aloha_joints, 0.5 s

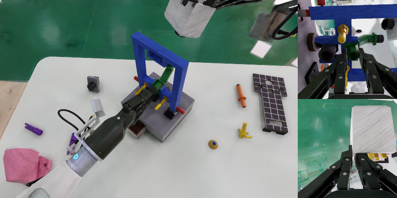R joints 133 -58 -79 36 -67 -68 -98, 664 -133 363, 51 52 -69, -29 86 43, 4. L joints -52 64 59 -47 -22 50 -13, 527 7 173, 76 -64 0, -1 -1 100, 22. Camera 238 -3 651, 49 4 -87, 2 -100 -3
[-0.911, 1.121, 1.033, -0.827, -0.390, 0.869, -0.233, 0.23, 2.320, -1.017, -1.387, 0.622, -1.164, -1.195, -1.715, 0.04]

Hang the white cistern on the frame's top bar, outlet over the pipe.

[-0.911, 1.121, 1.033, -0.827, -0.390, 0.869, -0.233, 0.10, 2.328, -0.939, -1.364, 0.839, -1.191, -1.180, -1.963, 0.00]
